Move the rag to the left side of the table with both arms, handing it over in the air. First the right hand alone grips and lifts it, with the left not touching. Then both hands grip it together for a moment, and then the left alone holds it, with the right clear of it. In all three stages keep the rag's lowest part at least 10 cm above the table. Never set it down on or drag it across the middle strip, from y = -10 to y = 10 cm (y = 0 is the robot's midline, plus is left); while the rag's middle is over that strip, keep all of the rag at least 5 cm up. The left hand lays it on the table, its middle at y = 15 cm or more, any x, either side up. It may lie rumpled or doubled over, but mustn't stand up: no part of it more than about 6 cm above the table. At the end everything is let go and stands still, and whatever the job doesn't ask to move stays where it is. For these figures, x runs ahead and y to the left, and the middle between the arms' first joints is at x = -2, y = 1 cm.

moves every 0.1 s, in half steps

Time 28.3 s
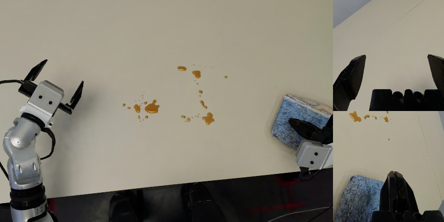C573 R571693304441550564523435572000e586676231 L447680328535526590582538458083e437686245

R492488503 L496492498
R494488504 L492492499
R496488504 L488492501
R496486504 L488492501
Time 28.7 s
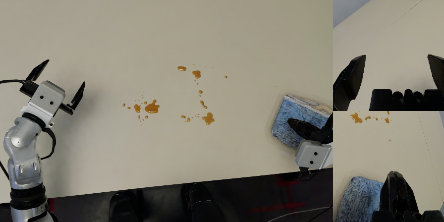C573 R571693304441550563522435573000e586676231 L447680328536526590582538457083e437686245

R508500495504506500540 L488492499
R521514485502512498540 L490492499
R538528474502520494540 L490492499
R548536469501524490529 L490492499
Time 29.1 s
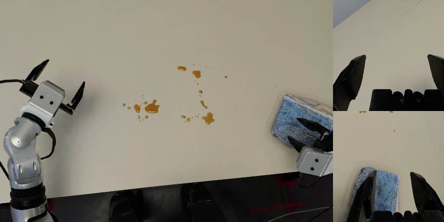C573 R575699299447553566528437573049e586677226 L447680328536526590582538456083e437686245

R548536469503524490516 L488492499
R544530475503522490506 L488492499
R531518484505516492500 L488492499
R523510489502510494500 L488492499
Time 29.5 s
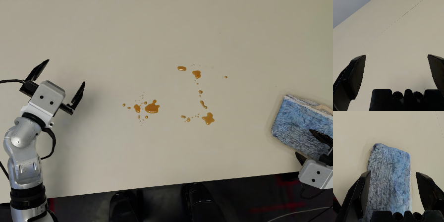C573 R582706294458557571534437570060e584678219 L447680328536526590582538456083e437686245

R512500499504504496500 L488492499
R506496502 L488492499
R504494502 L488492499
R500492504 L490494499
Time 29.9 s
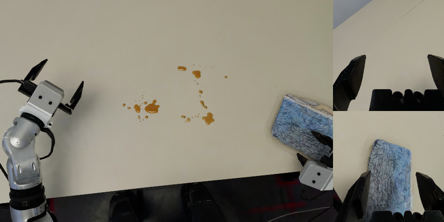C573 R583707293460557572534437570060e584678219 L447680328535526590582538457083e437686245

R500492504 L494496500
R500494504
R500494502
R500494502
R500492504
R500492504
R500492504
R500492504
R500492504
R500492504
R500492504
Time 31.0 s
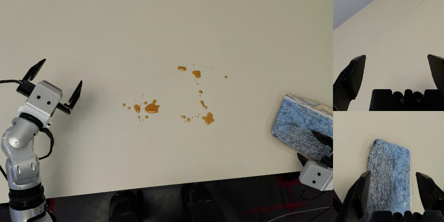C573 R584706293460556572535436569060e584679219 L446679328534525590582538458083e436686245

R500494502
hold
hold
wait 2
R498522504
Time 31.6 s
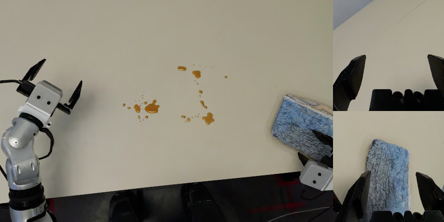C573 R584706294460555573534435568060e584679219 L446679328534525590582538458083e436686245

R500546506
R502564504
R502568498
R500548498
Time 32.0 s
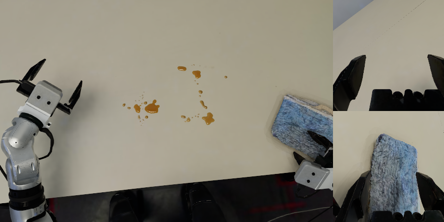C573 R584714295460554574535435567060e582683222 L446679328534525590582538458083e436686245

R498534496
R498526496
R500522500
R502516506
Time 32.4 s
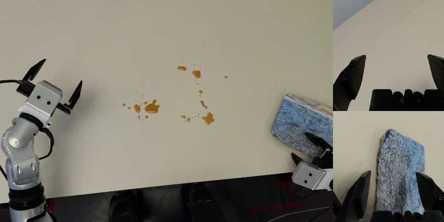C573 R584717295460555573534435567060e582684223 L446679328534525590582538458083e436686245

R503516510498498500488
R505516512498498500488
R505516508496498500493
R506516506496498500486
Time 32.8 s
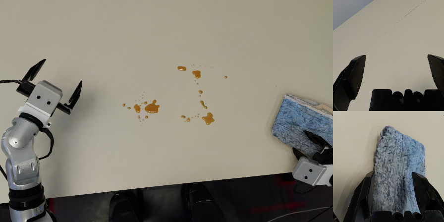C573 R585719298459554574535435567046e581685227 L446679328534525590582538458083e436686245

R506516506496498500487
R506514506496498500493
R504516504496498498484
R504516504496498498484
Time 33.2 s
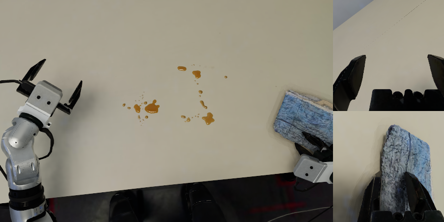C573 R586721300459554573535435568026e581685230 L446679328534525590582538458083e436686245

R502514502496498498471
R500510498496500500479
R498506498498500500488
R498506498498500500489
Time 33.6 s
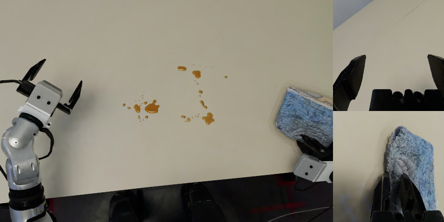C573 R586721300459555573535435568012e581685231 L446679328534525590582538458083e436686245

R498506498498498500489
R498506498
R498506498
R498506498
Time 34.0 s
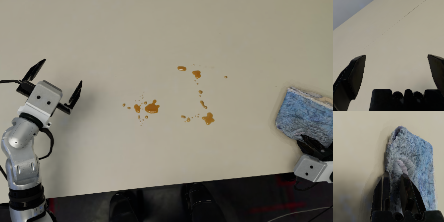C573 R586721300459554574535435567012e581685232 L446679328534525590582538458083e436686245

R496506498
R496506498
R496506498
R498506498
R498506498
R498504498
R498504498
